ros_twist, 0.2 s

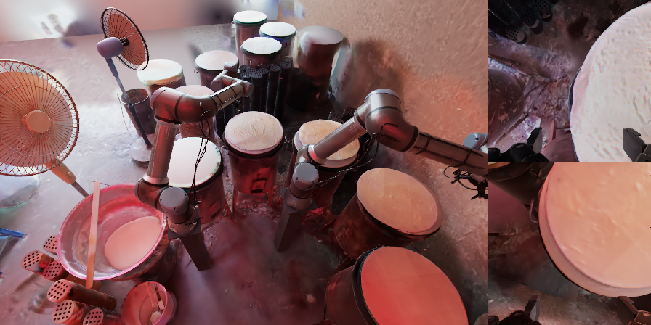R -229 -964 962, 0 0 -100, 99 17 0, 87. L 655 -70 888, 0 1 -100, -75 -67 0, 88. Camera -548 115 1823, 62 -14 -77, -22 -98 0

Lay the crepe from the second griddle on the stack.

right_twist: {linear: {x: 0.000, y: 0.000, z: 0.000}, angular: {x: 0.00, y: 0.00, z: 0.00}}
right_gripper: {position: 0.087}
left_twist: {linear: {x: 0.002, y: 0.002, z: -0.030}, angular: {x: 0.00, y: 0.00, z: 0.00}}
left_gripper: {position: 0.087}
